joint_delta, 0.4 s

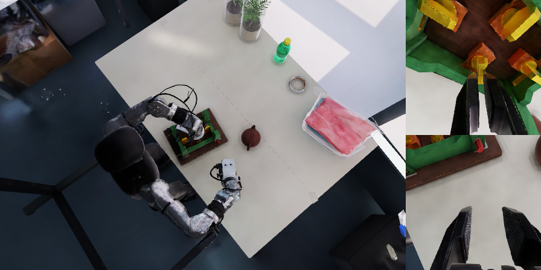R joints -63 -95 79 -4 64 12 46, 277 -205 101, 32 56 -76, 86 -50 -1, 33. L joints -113 11 -110 27 68 -62 10, 270 -23 64, 2 -6 -100, 92 40 -1, 7. Camera 107 -282 1257, 15 21 -97, 79 -61 -1

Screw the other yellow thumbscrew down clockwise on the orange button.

R500500500500500500500499 L477510439398824683768493
